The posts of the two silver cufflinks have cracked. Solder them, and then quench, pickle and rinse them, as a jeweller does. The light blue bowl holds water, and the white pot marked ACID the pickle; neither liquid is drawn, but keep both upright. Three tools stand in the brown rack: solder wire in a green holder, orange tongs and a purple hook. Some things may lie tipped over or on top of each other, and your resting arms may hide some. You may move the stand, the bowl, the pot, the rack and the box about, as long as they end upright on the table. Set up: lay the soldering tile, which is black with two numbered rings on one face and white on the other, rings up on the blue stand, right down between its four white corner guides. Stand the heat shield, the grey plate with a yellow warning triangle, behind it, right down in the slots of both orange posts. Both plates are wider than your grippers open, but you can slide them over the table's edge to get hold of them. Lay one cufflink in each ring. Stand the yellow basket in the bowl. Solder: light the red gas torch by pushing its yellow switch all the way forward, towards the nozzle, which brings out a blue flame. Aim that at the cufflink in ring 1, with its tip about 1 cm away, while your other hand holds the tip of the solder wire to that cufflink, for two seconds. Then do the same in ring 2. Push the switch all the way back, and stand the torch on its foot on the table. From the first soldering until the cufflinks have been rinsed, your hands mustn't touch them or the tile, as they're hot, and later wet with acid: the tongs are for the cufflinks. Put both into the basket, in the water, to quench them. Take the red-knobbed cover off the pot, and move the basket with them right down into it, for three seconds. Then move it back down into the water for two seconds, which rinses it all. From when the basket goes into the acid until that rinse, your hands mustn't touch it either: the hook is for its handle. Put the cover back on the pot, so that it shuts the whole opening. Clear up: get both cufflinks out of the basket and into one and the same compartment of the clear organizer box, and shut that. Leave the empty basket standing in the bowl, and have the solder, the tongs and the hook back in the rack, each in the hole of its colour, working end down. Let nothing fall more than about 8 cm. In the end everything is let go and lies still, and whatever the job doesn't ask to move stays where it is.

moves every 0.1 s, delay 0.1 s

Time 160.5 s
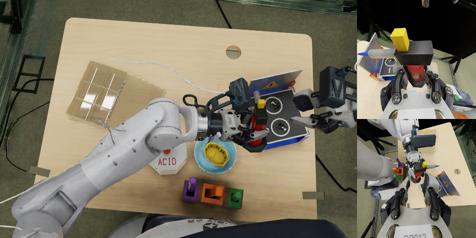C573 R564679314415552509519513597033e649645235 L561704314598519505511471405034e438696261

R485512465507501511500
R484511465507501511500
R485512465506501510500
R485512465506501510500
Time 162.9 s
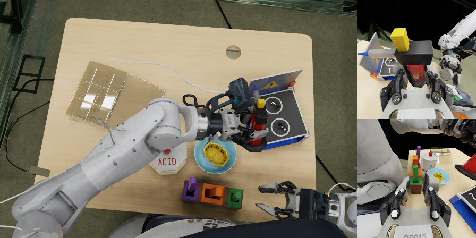C573 R553720274402508516516502599033e650656224 L561704314598519505511471405034e438696261

R500506497499499501500
R500506497
R500506498
R499503498
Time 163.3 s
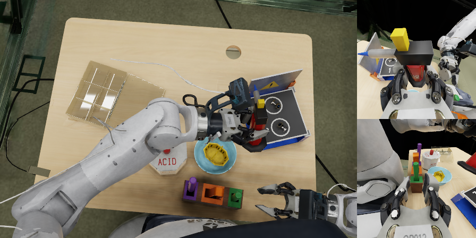C573 R554723274402507516516503599033e650657226 L561704314598519505511471405034e438696261

R499501498
hold
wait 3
R488500501501499500500
R480501503
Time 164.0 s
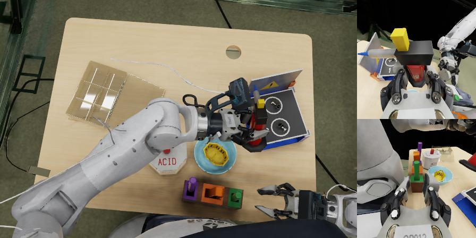C573 R553724274402508516516502599033e649657227 L561704314598519505511471405034e438696261

R478500502
R482500501
R486500501
R489500501501499500500
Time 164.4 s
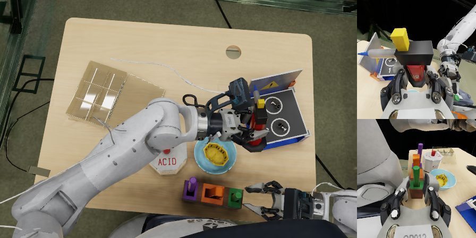C573 R546724275401508515515502599033e648659233 L561704314598519505511471405034e438696261

R491500501
R492499501
R492499501
R492499501
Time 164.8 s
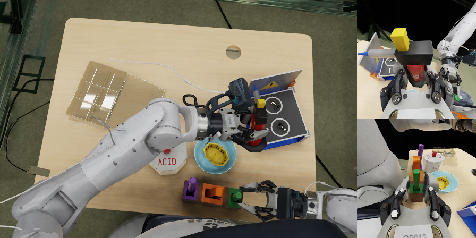C573 R542724275401508514515501599033e648660236 L561704314598519505511471405034e438696261

R492500501
R494500501
R497499500
hold
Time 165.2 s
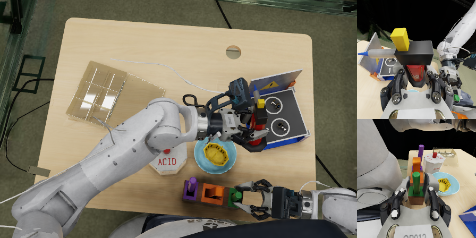C573 R540725275401508514514501599033e647660238 L561704314598519505511471405034e438696261

R500499500500500500468
R500499500500500500468
R500499501500500500481
R500499501500500500483
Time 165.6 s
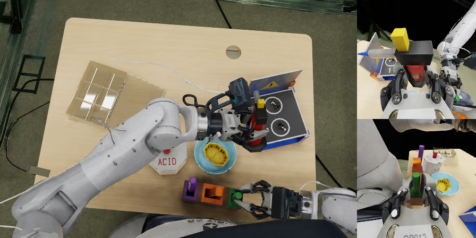C573 R540725275401508514514501599018e647660237 L561704314598519505511471405034e438696262

R500500501500500500483
R500500501500500500483
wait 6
R500485500 L510507499493500503490
R500471500 L520514497486499507490
R500461501 L526515496483500508490
R500461501 L527514496483500508490
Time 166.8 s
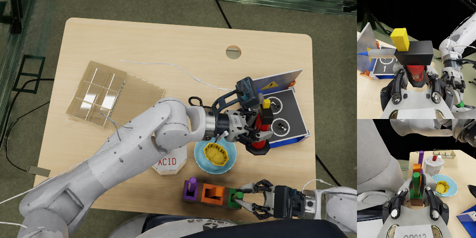C573 R540718275401508514514502599018e649658232 L566708314597526503514459410034e442696263

R500461502 L525514498485500508490
R500460502 L524513497486500507490
R500470502 L516509499490500504490
R511476507497503507490 L517510498489500505490
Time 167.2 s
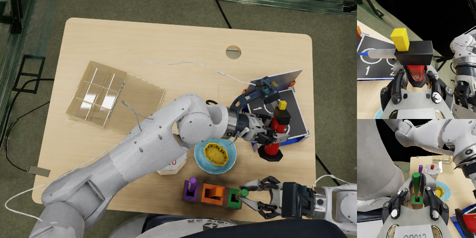C573 R540704275401508514514502599018e650654221 L575714313593536497520442421034e453696268

R522477510492505512490 L521514498485499507490
R518487509494504507490 L517507497490500504490
R519489510494504508490 L516510498490500505490
R525484512491506512490 L521515498485500508490
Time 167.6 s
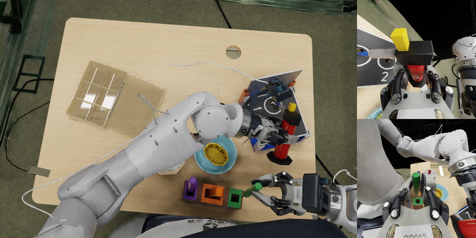C573 R546696278402496518517513598018e650654215 L582719312591542491525431432034e462694270

R530483515489507512490 L516508498490500505490
R530482514489507513490 L506501500
R519489510494505508490
R516490513496505503490
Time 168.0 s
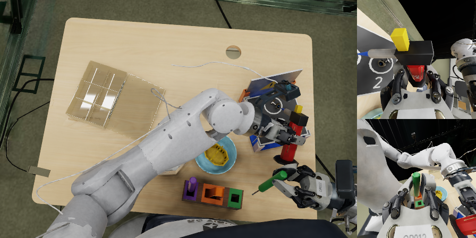C573 R557688283406483528521531593018e650653210 L586722311588545487529426440034e468692272

R519484519495507504490
R522481522496508504490e499493491
R518482524498508500490e499491492
R515484526498508496490
